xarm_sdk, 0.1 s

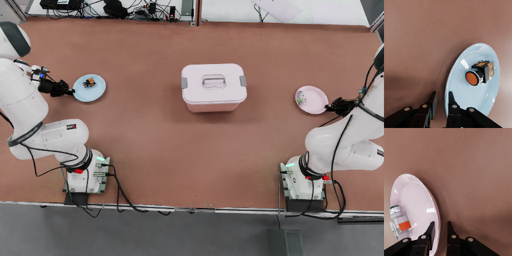R 354 -741 26, 36 52 -77, -44 -64 -63, 22. L 401 707 25, 24 -59 -77, 29 -72 64, 22. Camera -271 25 1118, 40 -1 -92, 3 -100 2
right.set_servo_cartesian([353.6, -740.9, 25.8, -140.6, -0.3, -34.6])
right.set_gripper_position(211)
left.set_servo_cartesian([401.1, 707.2, 24.6, 140.6, -0.2, 22.0])
left.set_gripper_position(207)

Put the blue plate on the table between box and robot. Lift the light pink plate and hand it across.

right.set_servo_cartesian([352.4, -739.2, 25.3, -140.8, -0.2, -34.6])
right.set_gripper_position(205)
left.set_servo_cartesian([401.1, 707.3, 24.2, 140.6, -0.2, 22.0])
left.set_gripper_position(205)
